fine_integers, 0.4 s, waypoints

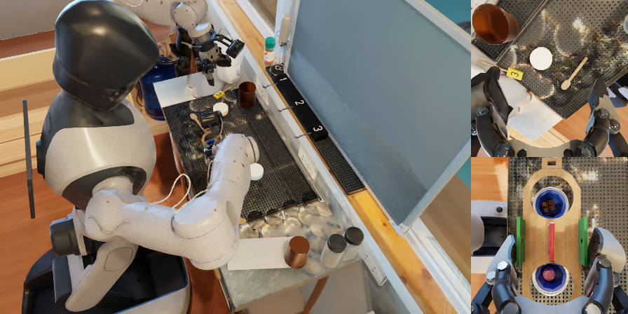R 328 -9 151, 0 71 -70, 100 1 1, 82. L 427 261 214, 26 -26 -93, -71 -71 1, 96. Camera 106 -749 1082, 22 58 -78, 93 -36 0
32758,-853,15112,-17438,-17696,-7381,8177,42667,26089,21407,27252,-11233,5160,9625

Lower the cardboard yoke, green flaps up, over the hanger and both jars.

32571,-782,13912,-17413,-17721,-7285,4153,42640,26029,21430,27259,-11204,5175,9770
